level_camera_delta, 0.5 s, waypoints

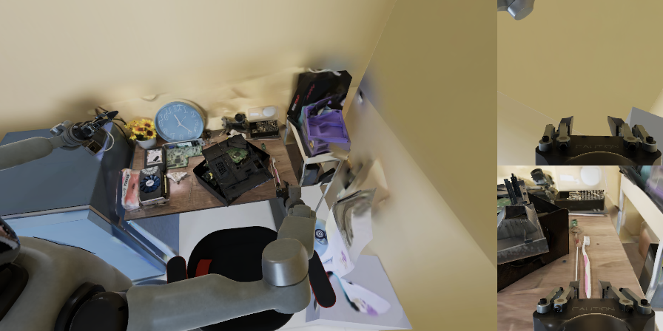R 152 916 579, -11 53 84, 99 1 12, 27. L -453 513 581, 85 -51 -13, 25 17 95, 52. Camera 952, 0 80 60, 100 0 0

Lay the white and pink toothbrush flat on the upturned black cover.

R493527546499499499499 L500500500500500500501
